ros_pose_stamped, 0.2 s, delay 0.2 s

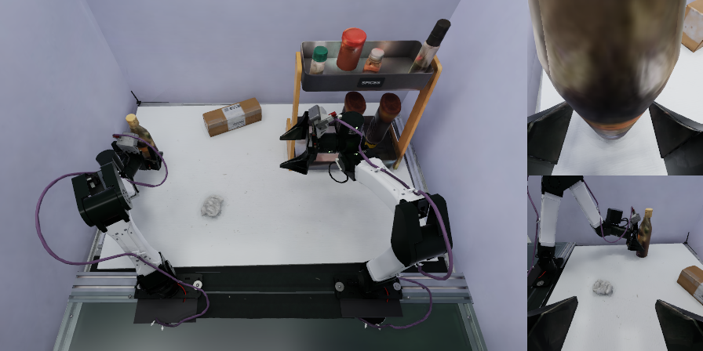R 326 -40 269, 2 100 0, 100 -2 -2, 94. L 466 444 71, 97 -18 -18, -18 -98 2, 95. Camera -161 19 949, 51 0 -86, 0 -100 0
right_pose: {position: {x: 0.3261, y: -0.0396, z: 0.2695}, orientation: {x: -0.510, y: -0.492, z: -0.497, w: 0.500}}
right_gripper: {position: 0.0942}
left_pose: {position: {x: 0.4657, y: 0.4444, z: 0.0707}, orientation: {x: 0.764, y: -0.064, z: 0.639, w: 0.065}}
left_gripper: {position: 0.0947}

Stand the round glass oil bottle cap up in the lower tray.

right_pose: {position: {x: 0.3262, y: -0.0397, z: 0.2695}, orientation: {x: -0.511, y: -0.491, z: -0.498, w: 0.500}}
right_gripper: {position: 0.0952}
left_pose: {position: {x: 0.4666, y: 0.4455, z: 0.0715}, orientation: {x: 0.764, y: -0.063, z: 0.639, w: 0.062}}
left_gripper: {position: 0.0910}
